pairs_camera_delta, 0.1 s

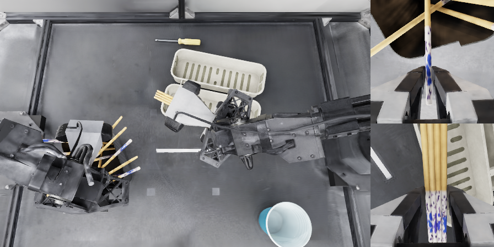R 72 -1 588, -6 -9 99, 44 -90 -5, 21. L -190 153 523, -19 38 91, 98 3 19, 5. Camera 691, 0 -28 -96

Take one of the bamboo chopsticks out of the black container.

R: position x=+20 y=-38 z=+36 rotation rx=-16.3 ry=+2.3 rz=-9.6 grip=-6 | L: position x=-3 y=+4 z=-14 rotation rx=-1.0 ry=+1.2 rz=+0.6 grip=-5
